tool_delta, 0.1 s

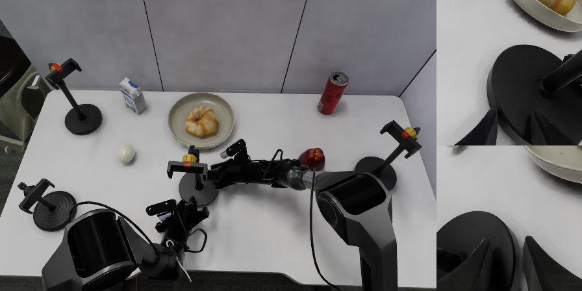R -23 818 396, -79 54 29, 55 42 72, 22. L -88 823 304, 12 55 83, 89 -42 15, 25. Camera 846, -1 86 51, 100 1 0

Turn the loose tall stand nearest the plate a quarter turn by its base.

R486487504495501502499 L502501512497498503499
